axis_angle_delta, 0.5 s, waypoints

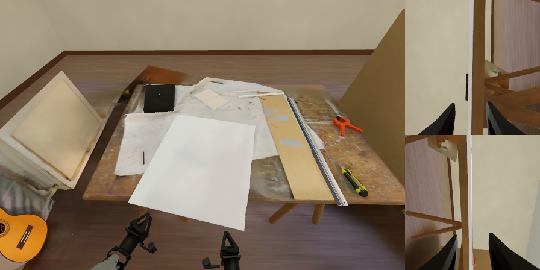R 444 -31 7, 100 7 -1, 1 -2 100, 31. L 525 296 3, 88 -47 -1, -2 -2 -100, 32. Base. Camera 158 58 850, 71 0 -70, -1 -100 -1

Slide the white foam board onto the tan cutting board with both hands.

right position: 0.3 0.2 -0.2; rotation: -0.97 -0.25 0.02 0.9; gripper: 3.2
left position: 0.7 0.4 0.4; rotation: 0.74 -0.65 -0.16 1.8; gripper: 3.2
base: 0.0 0.0 0.0
